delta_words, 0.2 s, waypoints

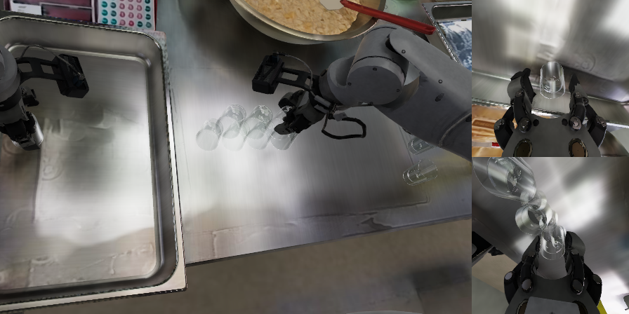R 266 609 372, -24 97 10, 40 0 92, 46. L -200 646 310, 7 100 7, 44 4 -90, 69. Camera 704, 24 88 41, 96 -26 0

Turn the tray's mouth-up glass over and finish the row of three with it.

R right 2 away 1 tipaway 0 open 18 L down 4 near 1 tipaway 0 close 12
